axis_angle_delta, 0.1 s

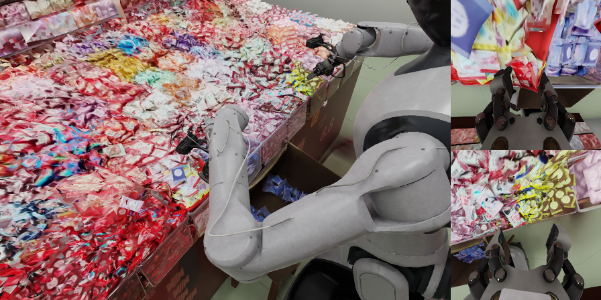R 419 -467 264, 55 -15 -82, -26 -96 0, 90. L 454 174 183, 27 -7 -96, 11 -99 10, 52. Camera 41 650 882, 44 -58 -69, -79 -61 0

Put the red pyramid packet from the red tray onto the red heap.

right position: 0.0 0.0 0.0; rotation: -0.13 -0.19 -0.97 0.1
left position: -0.1 0.0 -0.4; rotation: -0.18 0.96 0.22 0.3; gripper: 5.2
